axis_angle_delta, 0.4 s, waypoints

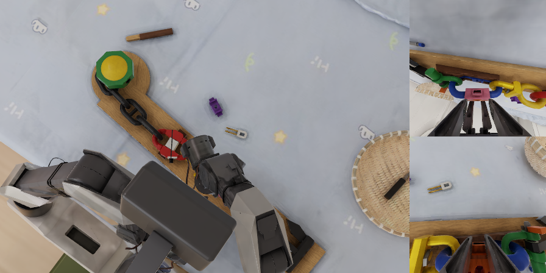R 280 -44 75, 22 -24 -94, -13 -97 22, 20. L 201 -27 98, 77 -24 -60, 11 97 -24, 35. Camera 167 -38 1190, 15 11 -98, 58 -82 0

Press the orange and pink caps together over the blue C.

right rotation: -0.26 0.36 0.89 0.1; gripper: 0.0
left position: -1.1 3.3 1.5; rotation: -0.72 0.38 0.58 11.7; gripper: 3.6
